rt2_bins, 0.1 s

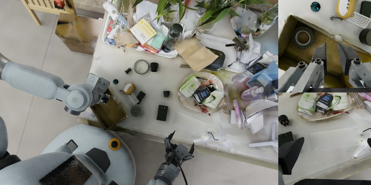R 412 -216 140, 79 12 -59, 16 -99 2, 98. L 308 171 138, 25 -6 -97, 27 -95 13, 21. Camera 324 -27 1220, 9 9 -99, 69 -73 -1

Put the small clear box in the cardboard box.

0 128 128 128 128 128 128 0 134 119 127 119 134 156 204
